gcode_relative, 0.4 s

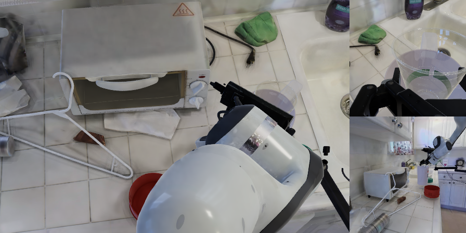R 560 -334 220, 65 -57 -50, -66 -75 0, 80. Camera 129 -67 1076, 46 -6 -89, -12 -99 0

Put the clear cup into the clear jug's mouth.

G91 G1 X0.7 Y0.0 Z-0.7 A0.0 B0.0 C0.0 S80.3
